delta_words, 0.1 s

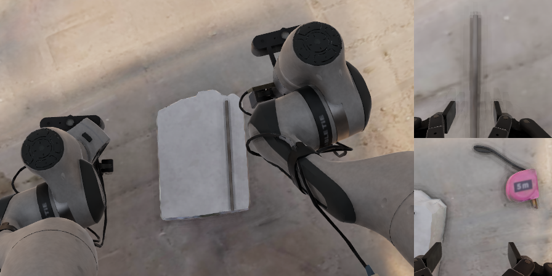R 161 1044 250, 2 100 1, 97 -2 24, 89. L -267 1156 108, -2 100 0, 100 2 5, 55. Camera 1180, 0 99 16, 100 0 0

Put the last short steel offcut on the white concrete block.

R right 26 down 1 away 34 tipnear 1 ccw 5 tipleft 1 L down 10 away 8 cw 1 tipright 1
